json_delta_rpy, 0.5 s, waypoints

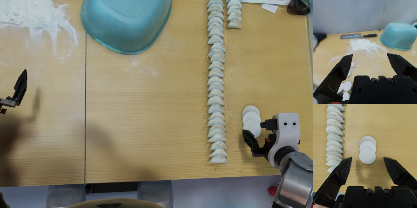R 162 -356 42, 50 2 -86, 0 -100 -2, 73. L 298 213 96, 93 -23 -29, -23 -97 3, 82. Camera 147 -3 703, 13 -15 -98, -3 -99 15

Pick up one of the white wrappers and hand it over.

{"right": {"position": {"x": 3.4, "y": -2.6, "z": -35.6}, "rotation": {"roll": -0.9, "pitch": 0.6, "yaw": -0.6}}}
